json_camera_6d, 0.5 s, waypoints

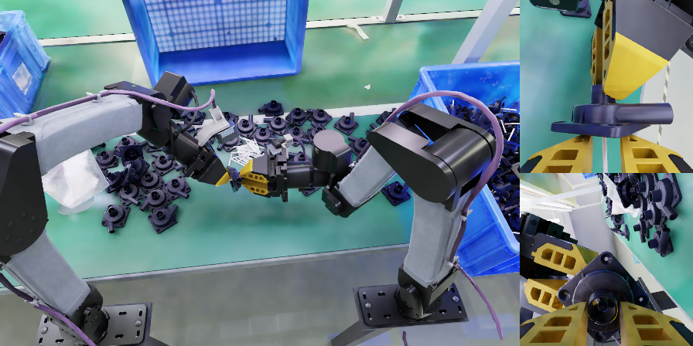R -30 8 703, -100 4 7, 8 70 71, 17. L -75 5 688, 69 52 51, 33 40 -85, 14. Camera 719, 0 -55 -84
{"right": {"position": [-0.030, 0.008, 0.703], "rotation": [0.022, -0.718, 0.696, 0.076, 0.695, 0.715], "gripper": 0.017}, "left": {"position": [-0.075, 0.005, 0.688], "rotation": [0.649, -0.754, -0.102, 0.331, 0.401, -0.854], "gripper": 0.014}}

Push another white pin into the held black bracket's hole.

{"right": {"position": [-0.029, 0.005, 0.701], "rotation": [0.031, -0.724, 0.690, 0.067, 0.690, 0.721], "gripper": 0.000}, "left": {"position": [-0.127, 0.005, 0.667], "rotation": [0.662, -0.746, -0.070, 0.347, 0.389, -0.853], "gripper": 0.014}}
